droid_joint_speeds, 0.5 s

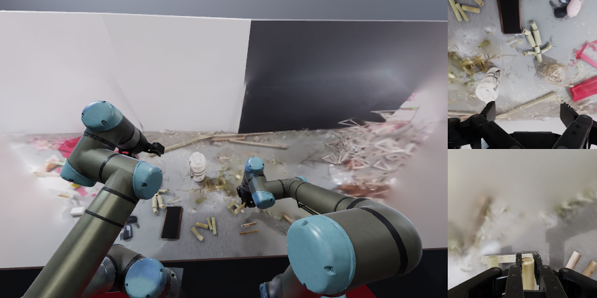R joints 103 -86 129 -133 -89 -117, 370 -60 64, -2 1 -100, -76 -65 0, 18. L joints 72 -127 113 -103 -82 -15, 370 352 417, 46 1 -89, 1 100 2, 88. Camera -123 58 962, 70 1 -71, 4 -100 3

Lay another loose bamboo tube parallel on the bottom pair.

[0.02, 0.06, -0.01, -0.06, 0.00, -0.04, 1.00, 0.00, 0.00, 0.00, 0.00, 0.00, 0.00, 0.00]
